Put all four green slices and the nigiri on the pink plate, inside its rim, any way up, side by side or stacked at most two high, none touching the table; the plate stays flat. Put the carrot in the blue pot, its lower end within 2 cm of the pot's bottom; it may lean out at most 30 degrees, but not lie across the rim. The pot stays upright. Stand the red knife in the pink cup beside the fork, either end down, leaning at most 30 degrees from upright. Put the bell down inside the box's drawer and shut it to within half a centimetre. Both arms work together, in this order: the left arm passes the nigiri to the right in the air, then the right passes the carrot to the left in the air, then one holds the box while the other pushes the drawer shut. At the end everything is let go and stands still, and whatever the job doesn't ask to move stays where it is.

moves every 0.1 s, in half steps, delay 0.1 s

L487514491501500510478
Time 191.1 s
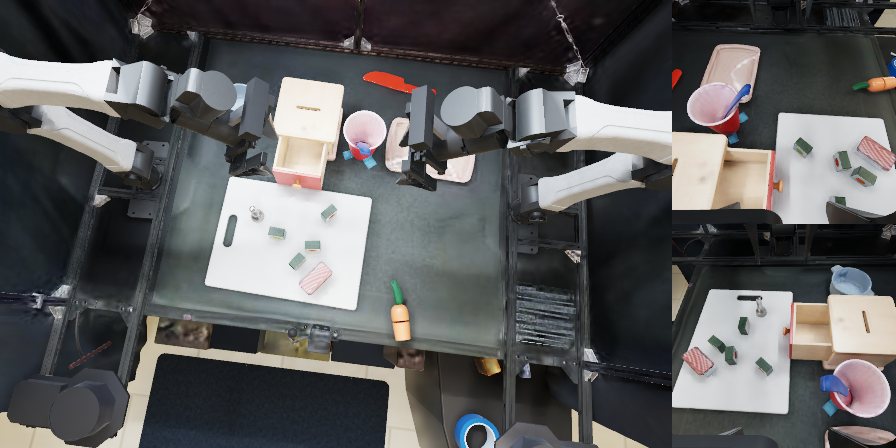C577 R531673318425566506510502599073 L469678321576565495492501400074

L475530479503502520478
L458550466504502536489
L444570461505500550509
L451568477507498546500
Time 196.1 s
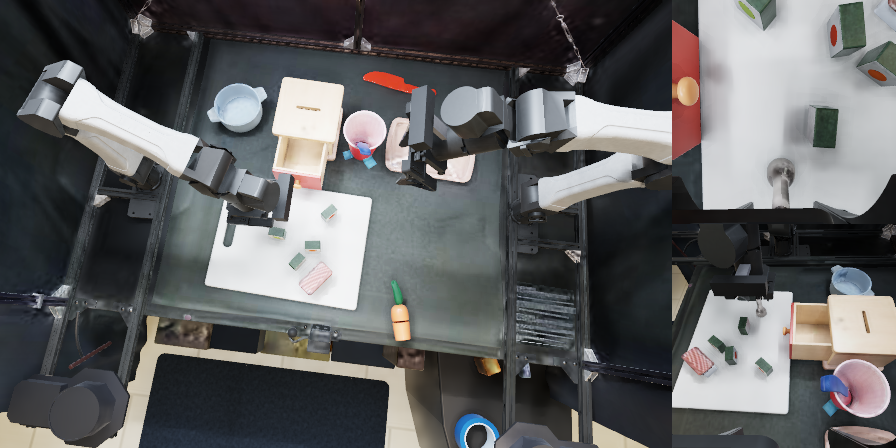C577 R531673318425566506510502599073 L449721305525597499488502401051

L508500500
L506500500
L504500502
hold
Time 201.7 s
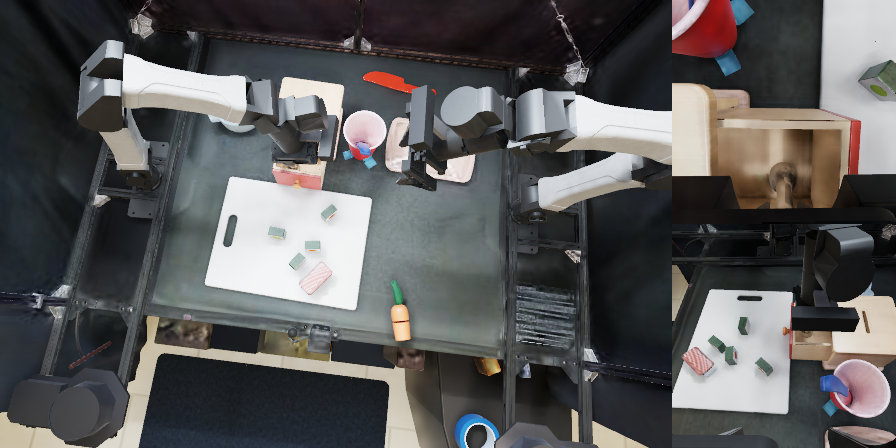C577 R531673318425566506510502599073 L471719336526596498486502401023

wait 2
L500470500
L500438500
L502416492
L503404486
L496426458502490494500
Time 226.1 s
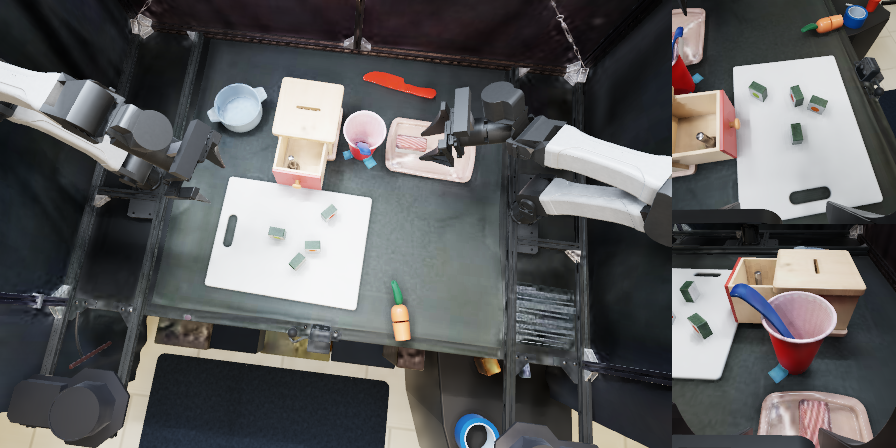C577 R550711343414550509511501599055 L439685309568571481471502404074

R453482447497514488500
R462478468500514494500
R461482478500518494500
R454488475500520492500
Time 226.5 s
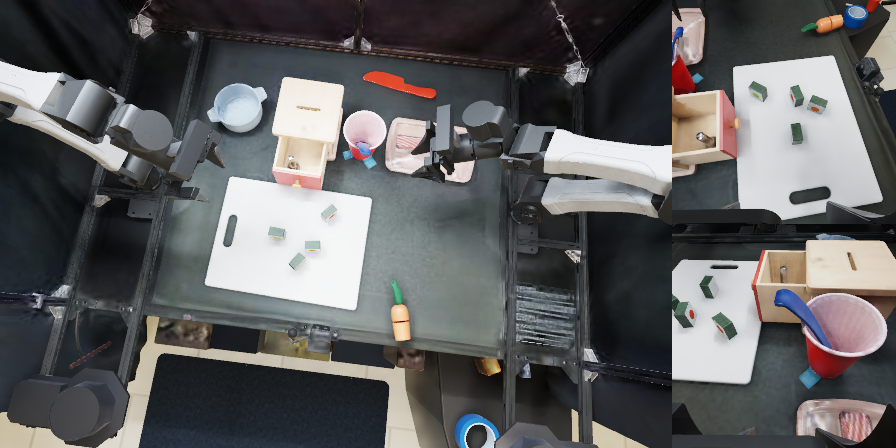C577 R544710333417556507510502599051 L439685309568571481471502404074

R440486457500514492500
R450482469500514496500
R449480479500516498500
R443482475500516496500
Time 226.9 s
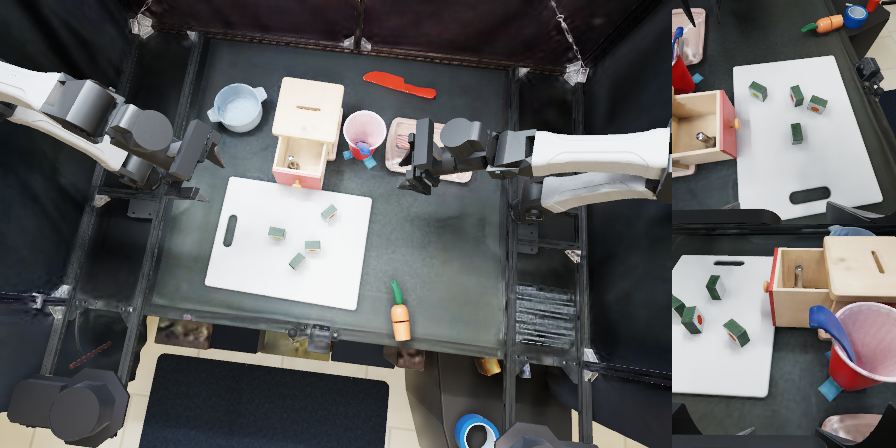C577 R536710325421561508511502599051 L439685309568571481471502404074

R430484462500512494500
R446486465500510498500
R448486469500512498500
R444488469500512498500
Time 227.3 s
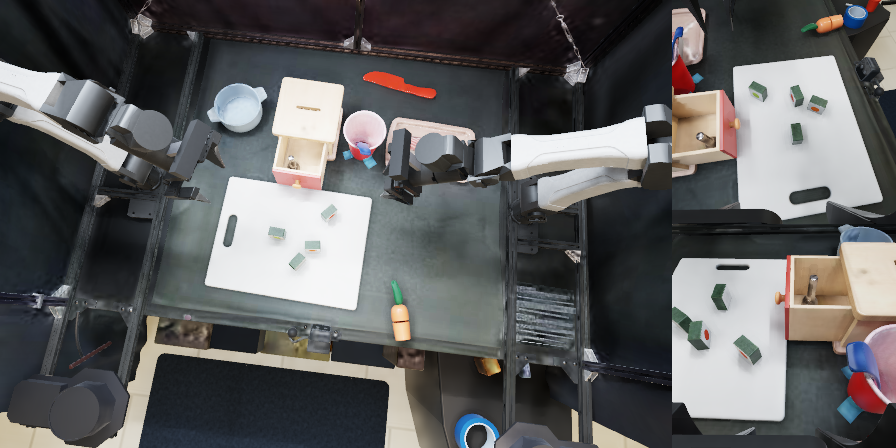C577 R526709319424564510513501599051 L439685309568571481471502404074

R428486460498510496500
R444486465498508498500
R444488467498508498500
R442490465500508496500
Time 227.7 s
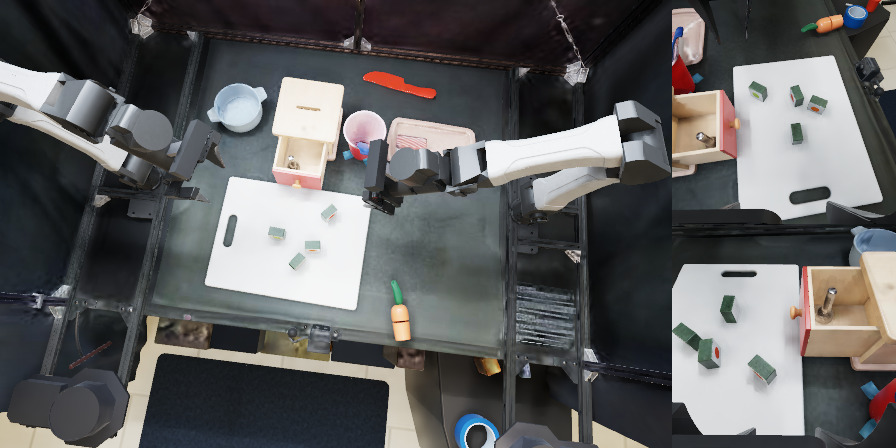C577 R516708313426566510515501599051 L439685309568571481471502404074

R427494456500508492500
R446494465500506494500
R448496467498508494500
R446498469500508494500
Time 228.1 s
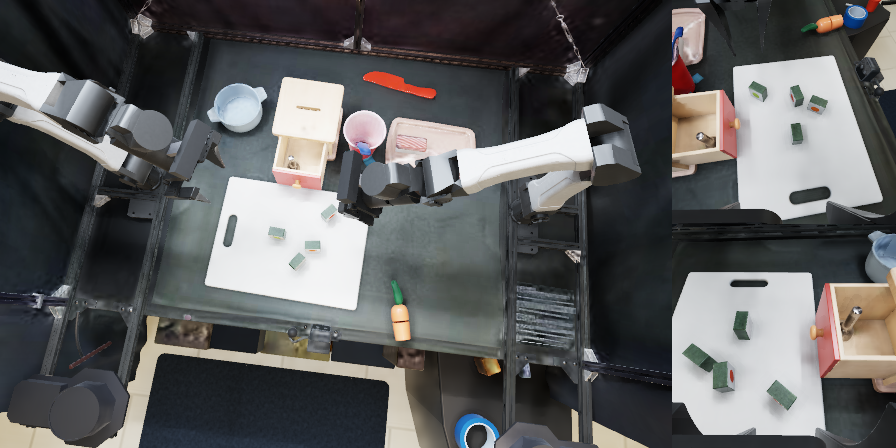C577 R507708308428569510515501599051 L439685309568571481471502404074

R428500460500506492500
R446502463500504494500
R448504467498504494500
R446506471500506492500
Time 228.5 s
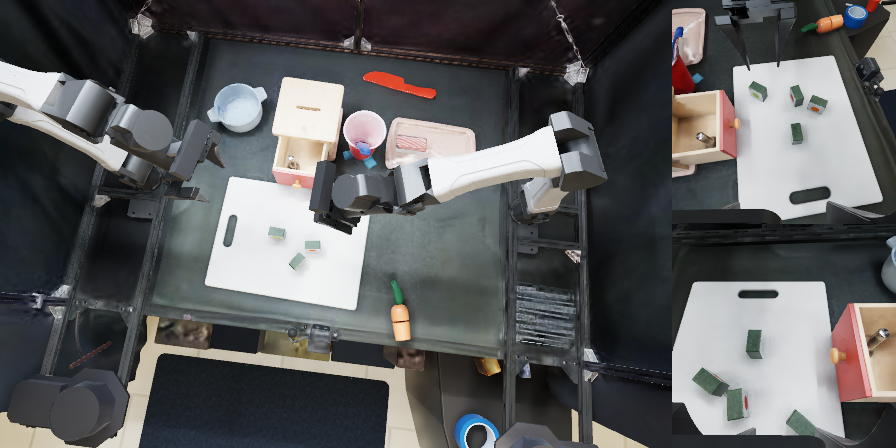C577 R496708302431571510515501599051 L439685309568571481471502404074

R426506466499506490500
R444506469500504492500
R448512473500504492500
R453516479499504490500
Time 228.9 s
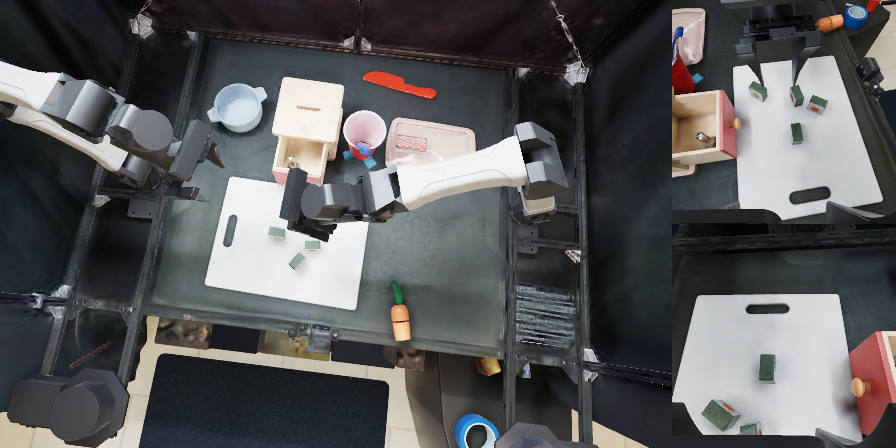C577 R485708299433574510516501599051 L439685309568571481471502404074

R441518479499504490500
R449518481499504490500
R469528484499504490500
R483530487500502492500
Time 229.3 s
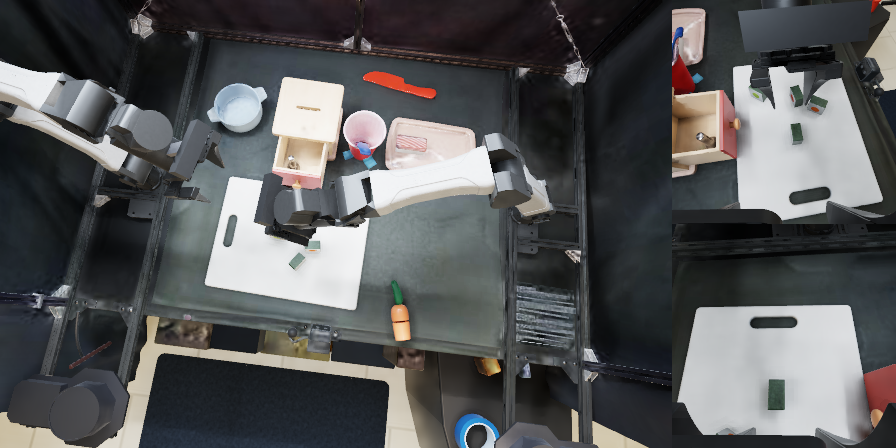C577 R475710297435576510517501599051 L439685309568571481471502404074

R489532489500502494500
R487528489
R483522489
R481518489500502498500
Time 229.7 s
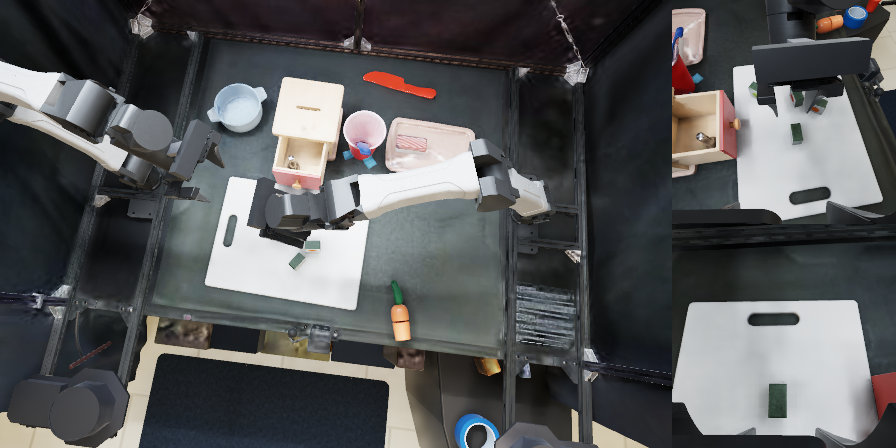C577 R473714296438578511517500598051 L439685309568571481471502404074

R481516489
R483516491
R489518491
R494514492
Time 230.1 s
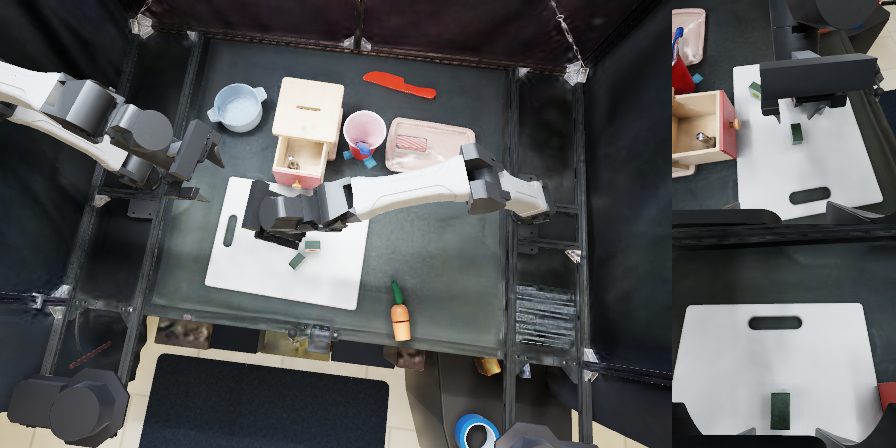C577 R471716296439579511517500598051 L439685309568571481471502404074

R491508490
R494504492
R493502490
R494504492
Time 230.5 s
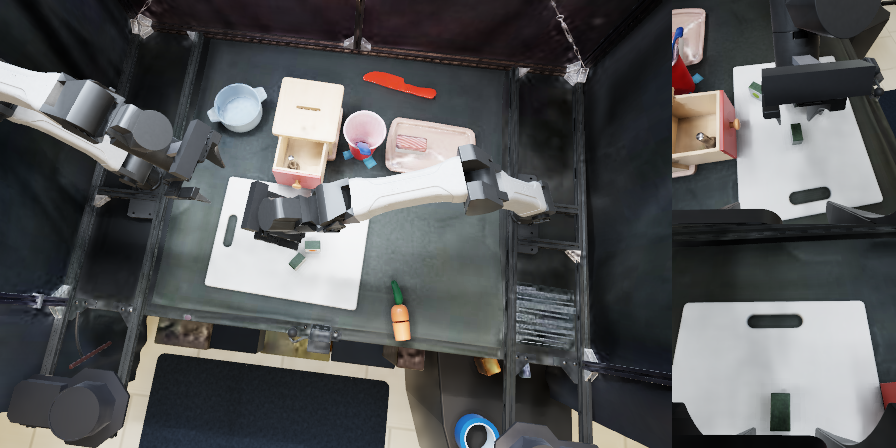C577 R470717296439579511517500598051 L439685309568571481471502404074

R494504492
R494504492
R496504494
R498502494
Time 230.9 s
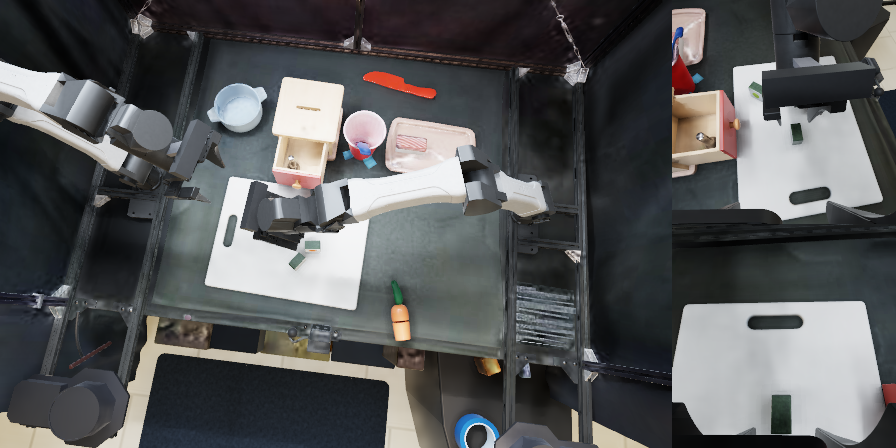C577 R470717296439579511518500598051 L439685309568571481471502404074

R500498496
R498498498
hold
hold
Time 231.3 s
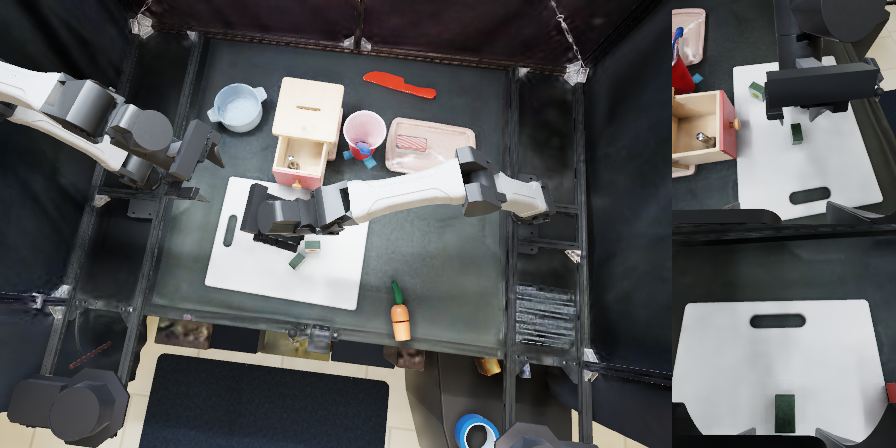C577 R470718295439579511518500598051 L439685309568571481471502404074

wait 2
R492516500
R486530501
R484542501
R486544501
R488538503
R490528503
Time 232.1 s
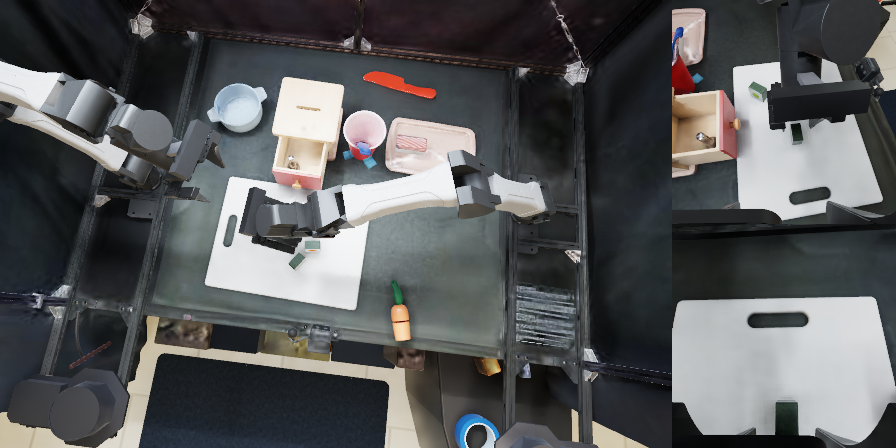C577 R468723295440579511518500598051 L439685309568571481471502404074

R490522505
R492522504
R494528506
R496532506
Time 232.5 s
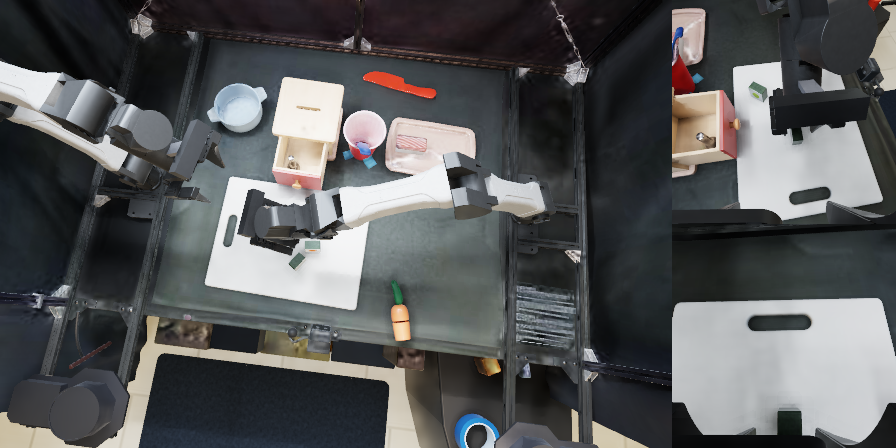C577 R466725295438578511518501598051 L439685309568571481471502404074

R498530506
R500522504
R502516504
R502512506
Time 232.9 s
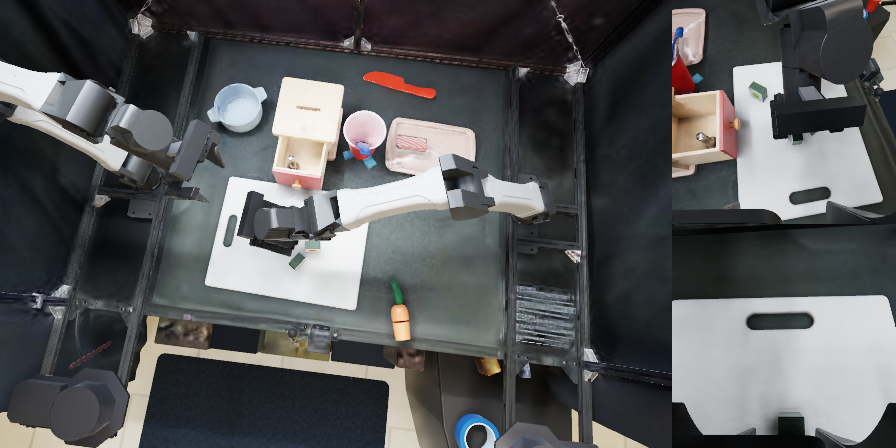C577 R466728294439578511518500598051 L439685309568571481471502404074

R502512506
R502512506
R504512504
R506512502
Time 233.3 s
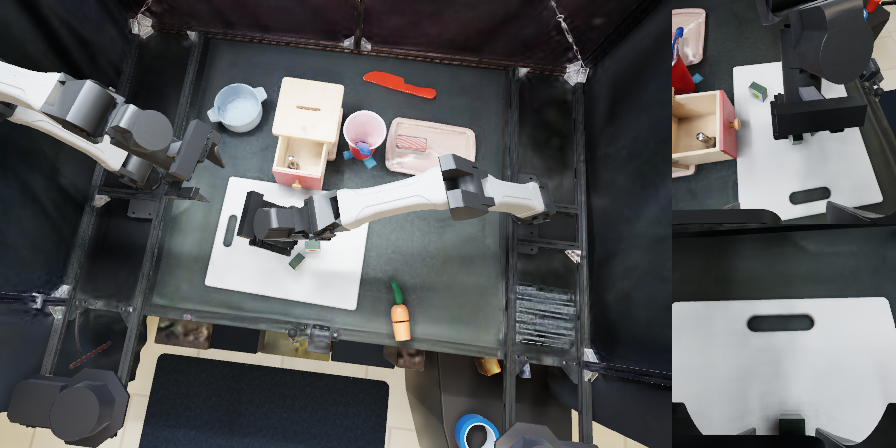C577 R465727294438578511518501598051 L439685309568571481471502404074

R506512502
R504508502
R502504502
hold
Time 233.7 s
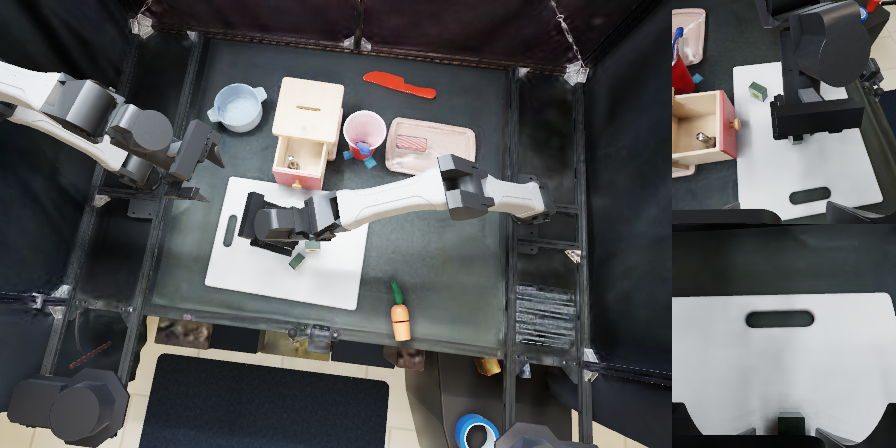C577 R466729294439578511518500598051 L439685309568571481471502404074

hold
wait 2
R500500502500500500460
R500498502500500500460
R500500502500500500462
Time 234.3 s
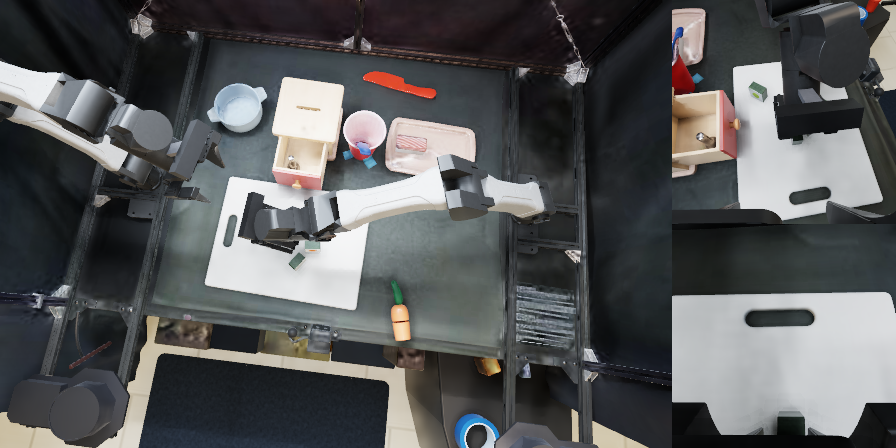C577 R466729295439578511518500598028 L439685309568571481471502404074

R500498502500500500482
R500498502500500500483
R500498502500500500483
hold
R502472500
R504444500
R520424501
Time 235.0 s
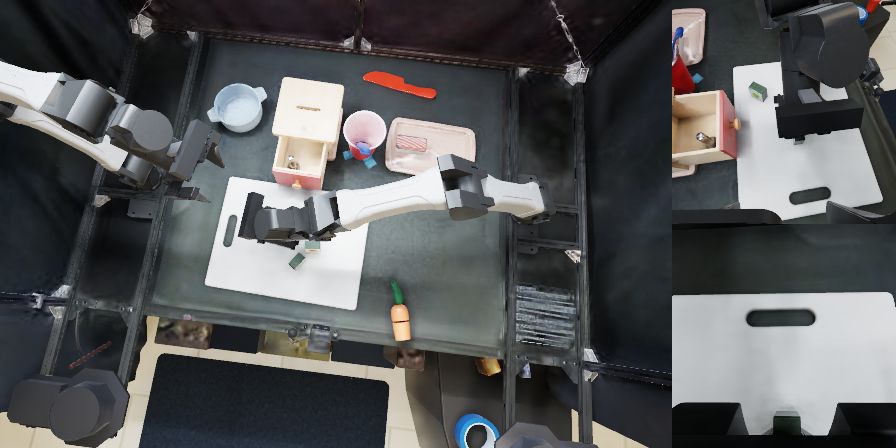C577 R467729295440579511518500598018 L439685309568571481471502404074

R532406502
R560414505
R580418505498500506490
R578426504499500510490
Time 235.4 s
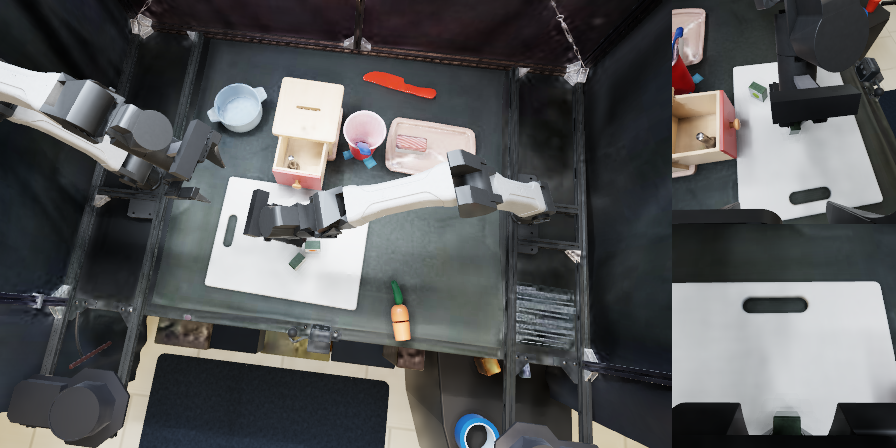C577 R474725296444582511518499598018 L439685309568571481471502404074

R562434506497500516490
R555440509497500518490
R561446513497500518490
R537446508497500518490
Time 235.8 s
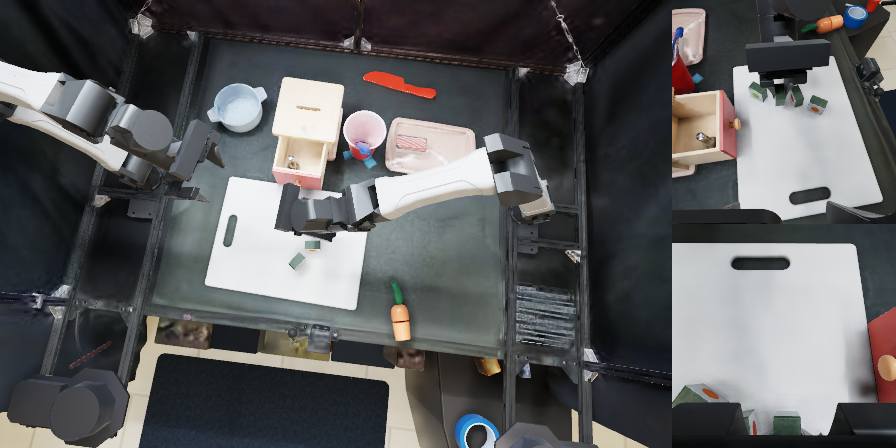C577 R490723298446583511517498598018 L439685309568571481471502404074

R533444514497500520490
R535444518497500520490
R555452525497500516490
R539452518497500514490
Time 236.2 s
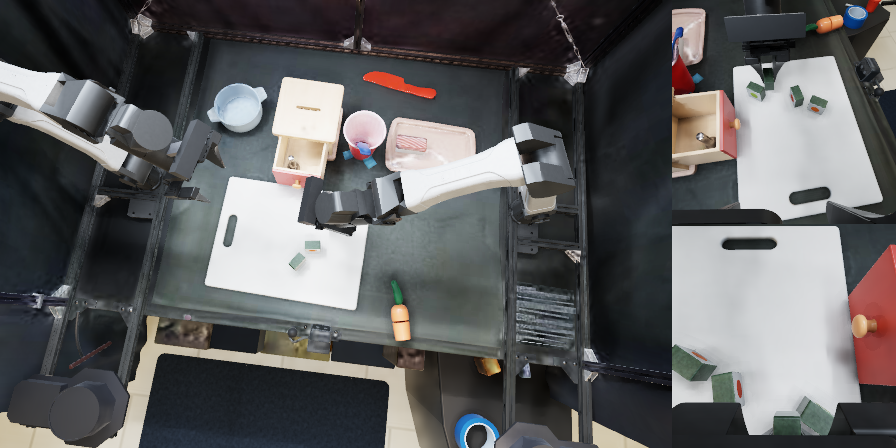C577 R500722301445583511518498598018 L439685309568571481471502404074

R535452520497498516490
R541456522499498516490
R562460529499498514490
R543460520499498514490
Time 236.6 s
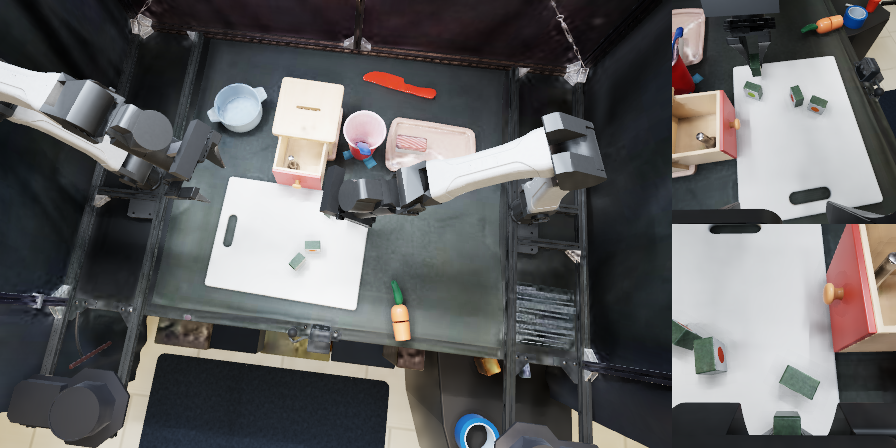C577 R512720307445582511518499598018 L439685309568571481471502404074

R537458522499498516490
R539462524499498516490
R560466533499498512490
R544466526499498510490
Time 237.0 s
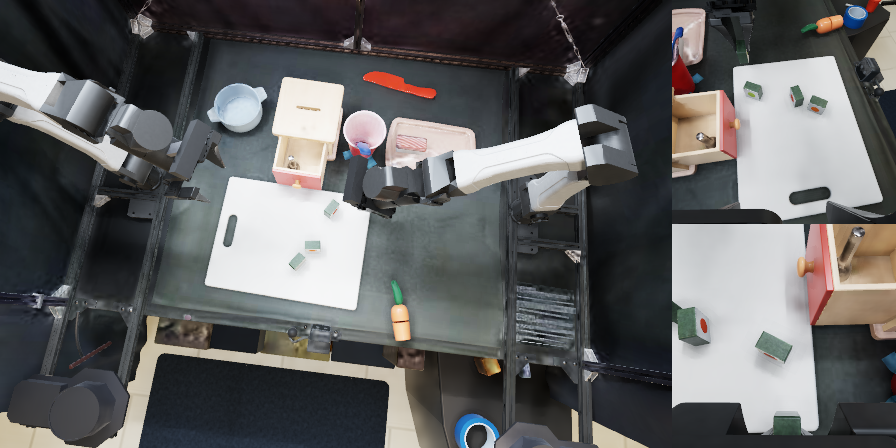C577 R521719311443581511519499598018 L439685309568571481471502404074

R542466526499496512490
R548472525501496510490
R570480532500496506490
R549476525500496506490
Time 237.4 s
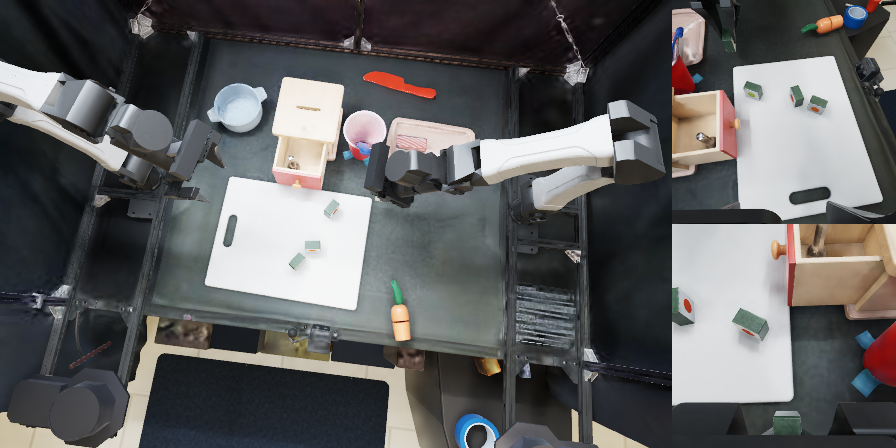C577 R530718317442580511519500598018 L439685309568571481471502404074

R550476527500496506490
R556480529500494506490
R574486538
R558486527
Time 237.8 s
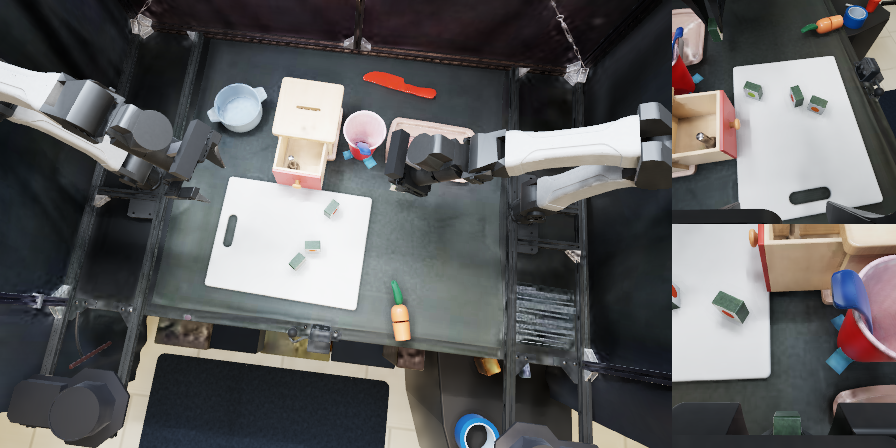C577 R539716323440579512520501598018 L439685309568571481471502404074

R554486527500494502490
R556488531500492500490
R570492542498494500490
R558490529500492500490
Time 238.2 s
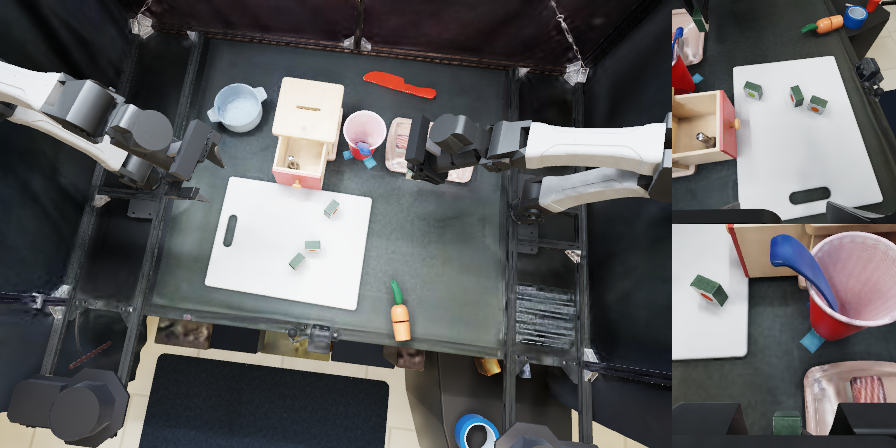C577 R548715330440579513521501598018 L439685309568571481471502404074

R553492525500490500490
R552494531500488500490
R561496545498490500490
R559510545500490500490
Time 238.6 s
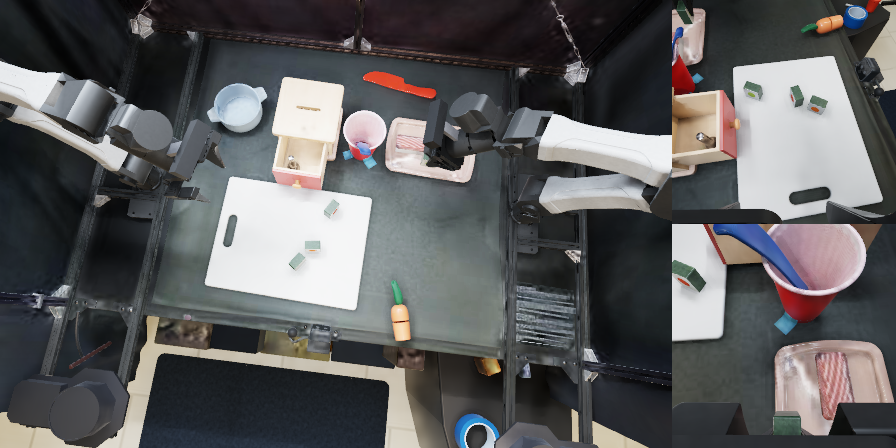C577 R557715338440579513523501597018 L439685309568571481471502404074

R546524531500486502490
R527522509500484502490
R508528498500486502490
R494528494502488504490
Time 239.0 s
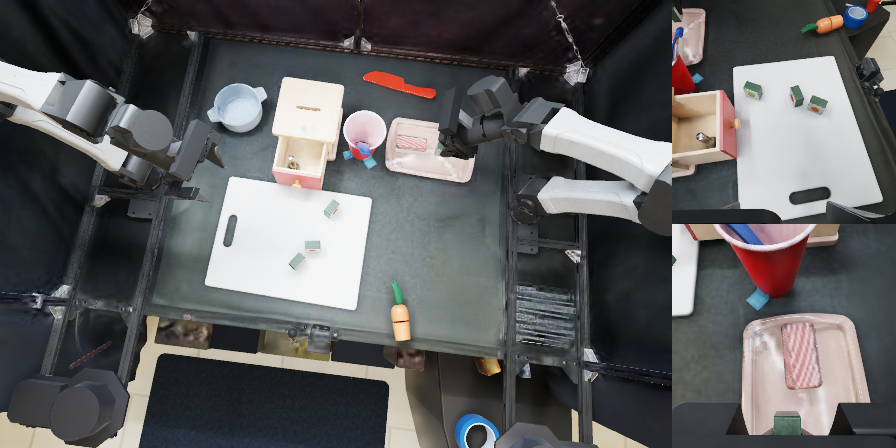C577 R565720345441580511522502598018 L439685309568571481471502404074

R492532498502492506490
R490528503504494506490
R486516509506496508490
R483504513509498510490
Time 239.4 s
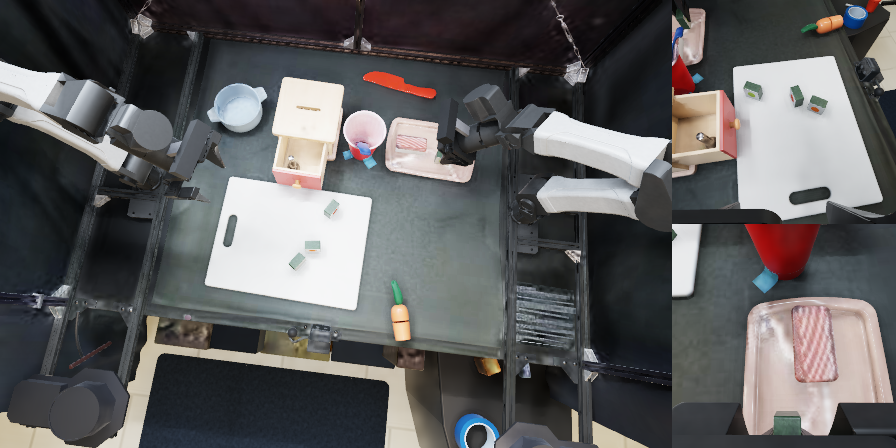C577 R566727343442581507518504598018 L439685309568571481471502404074

R485500511507498510490
R487500511507498510490
R488504509504498508490
R488508507504498506490
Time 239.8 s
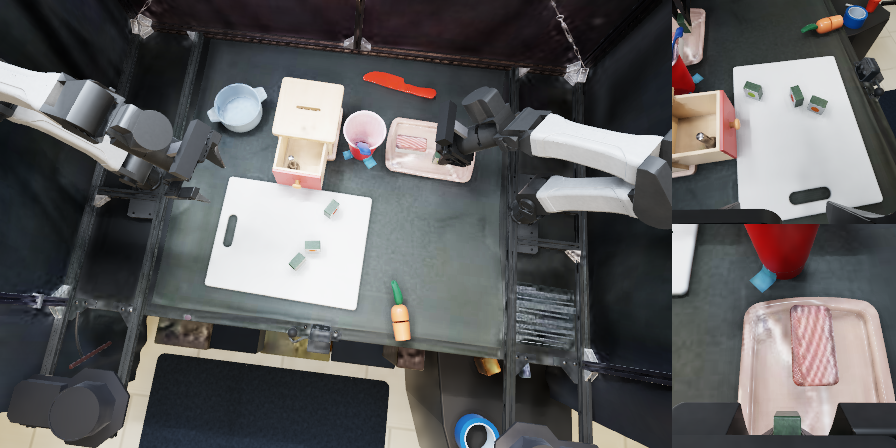C577 R566729344441580508518503598018 L439685309568571481471502404074

R488506505504500506490
R488500507504500506490
R488498505504500506490
R488496505504500506490
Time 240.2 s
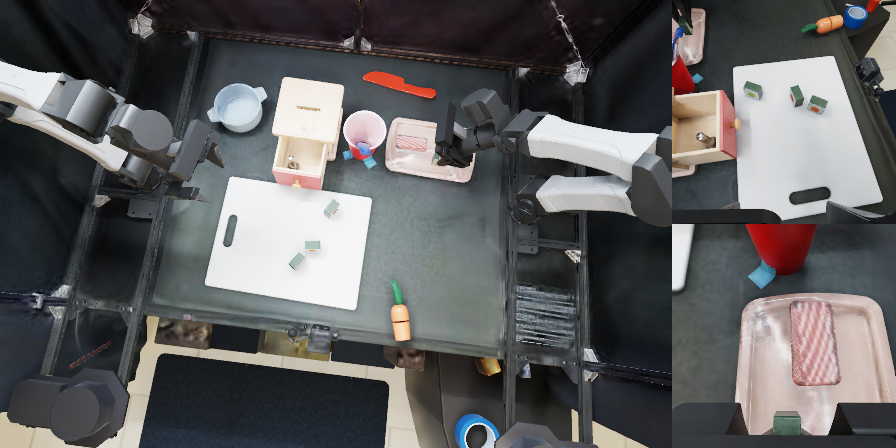C577 R566731344441580508518504598018 L439685309568571481471502404074

R488496505504500506490
R488496505504500506490
R488496507504500506490
R488496507504500506490
R488496507504500506490
R488496505504500506520
R488496507504500506520
R488496507504500506520
R490494505504500506500
R490492503504500506500
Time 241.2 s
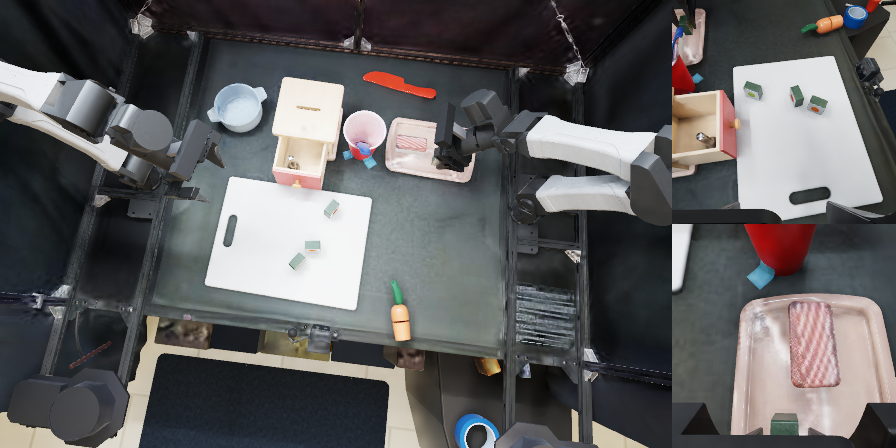C577 R565731345440580509518502598038 L439685309568571481471502404074

R494494500
R498494500
R504464498
R510438497
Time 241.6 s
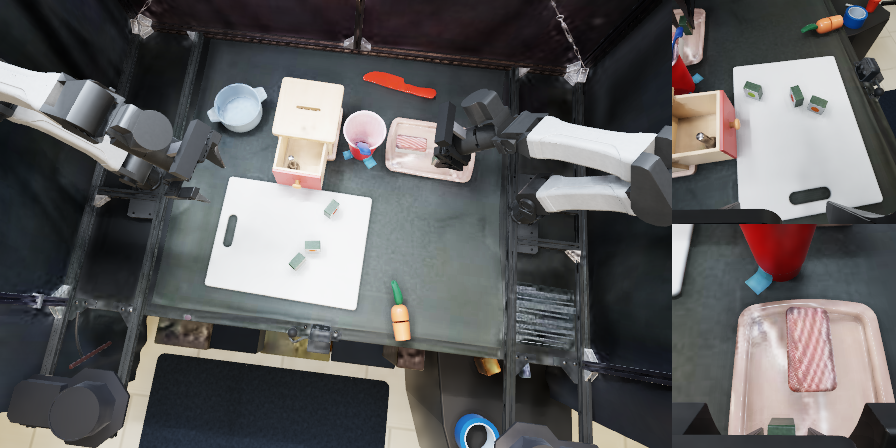C577 R565730345439578510518501598038 L439685309568571481471502404074

R505422490
R495420484
R478442463494496492500
R467466442491496486500
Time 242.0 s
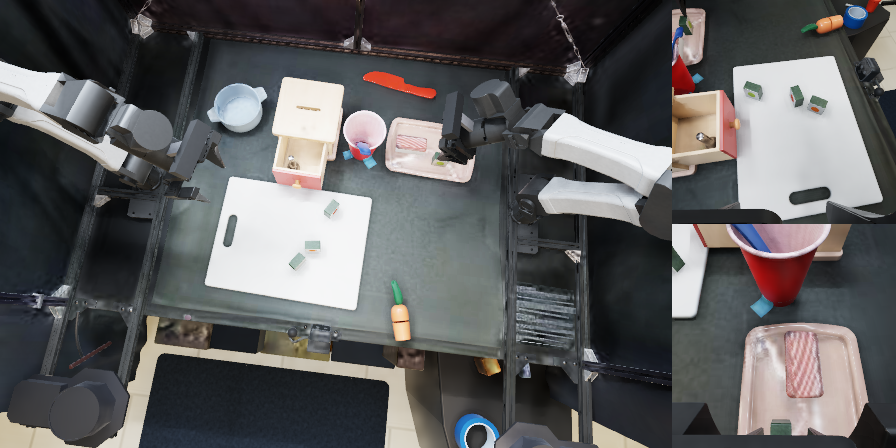C577 R563719345435575512517499599038 L439685309568571481471502404074

R458478438491498484500
R455484444495502484514
R449486455497506486514
R443486455499506488507
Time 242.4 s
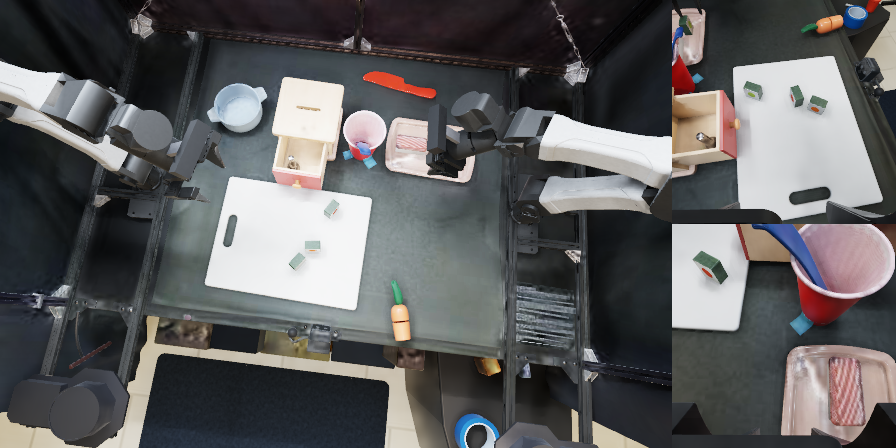C577 R554715334438578504509501600049 L439685309568571481471502404074

R461488476499510490500
R455488477502510492500
R446486471504508494500
R432486460504504494500
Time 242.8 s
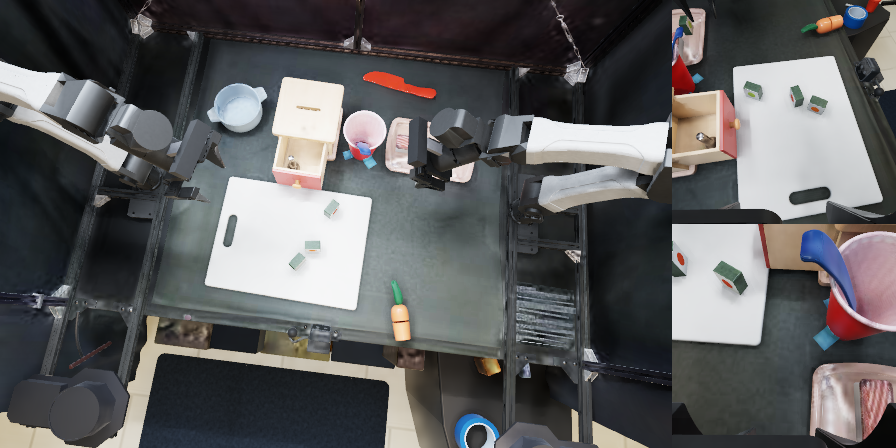C577 R547714327442581503508502600051 L439685309568571481471502404074

R446486471
R447486475502504498500
R440486471504504498500
R428488460504500496500
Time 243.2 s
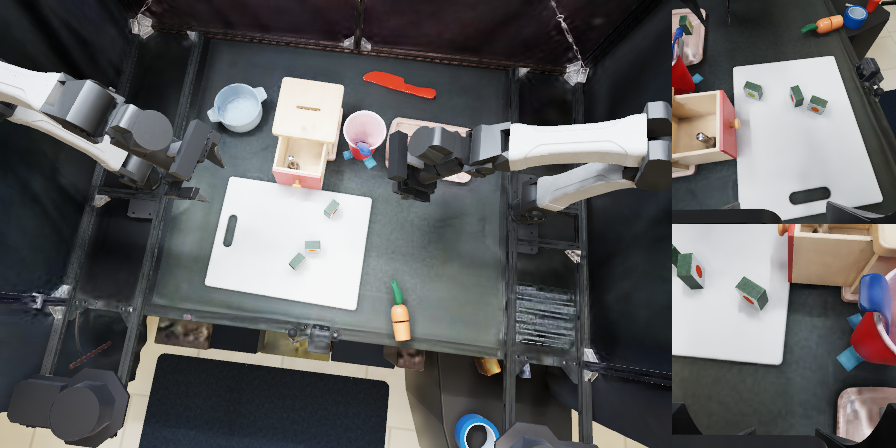C577 R538713320444583502506502600051 L439685309568571481471502404074

R444490465
R446492469502502496500
R444494467502502496500
R430494458504502494500
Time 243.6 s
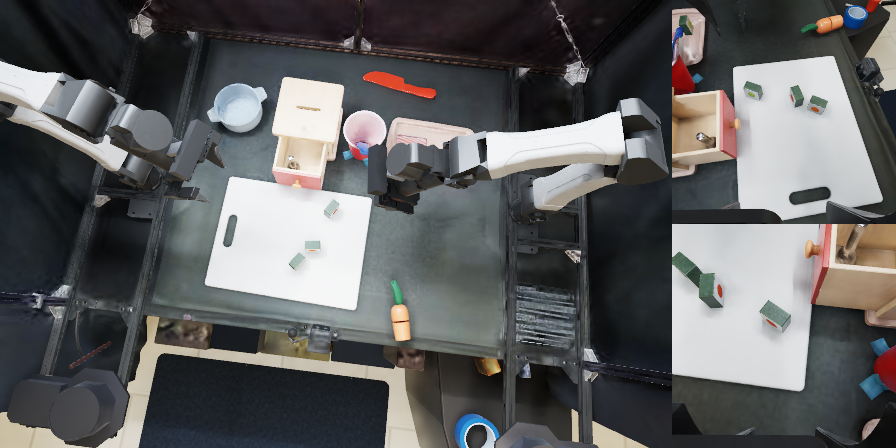C577 R529713313445583501504501600051 L439685309568571481471502404074

R450496465502500494500
R452498465502500492500
R452500465503500490500
R438502457503500490500
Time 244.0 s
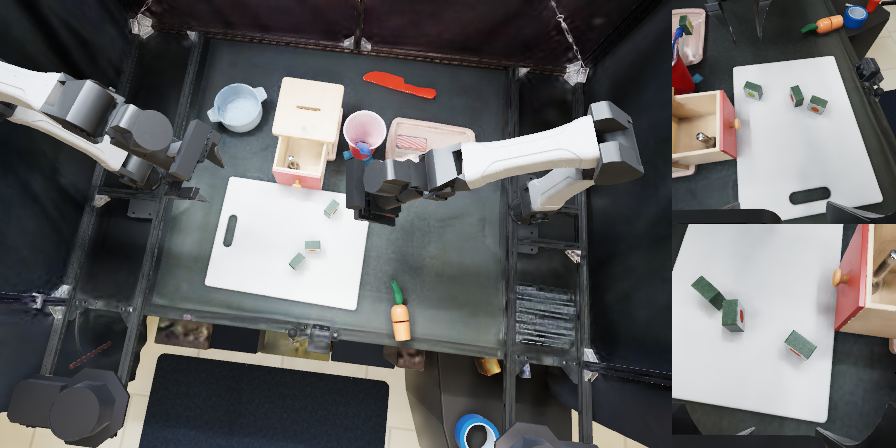C577 R519712306446584499501502600051 L439685309568571481471502404074

R456506464504498492500
R460508464503498490500
R458512468503500488500
R446510463503500488500
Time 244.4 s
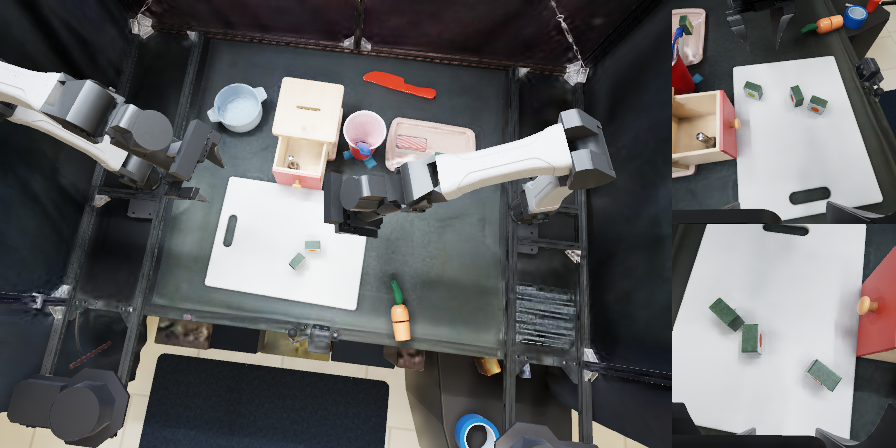C577 R509712299447585498499502600051 L439685309568571481471502404074

R456512464503498490500
R472516474503498490500
R481520483503500490500
R483522487505502490500
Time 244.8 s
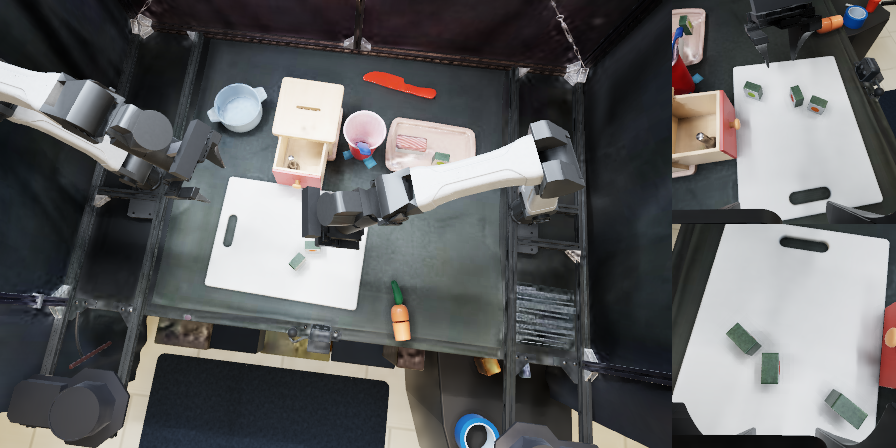C577 R501713293448585496497502600051 L439685309568571481471502404074

R483522489506502492500
R487518491506500492500
R489516491504500492500
R488514493504500494500
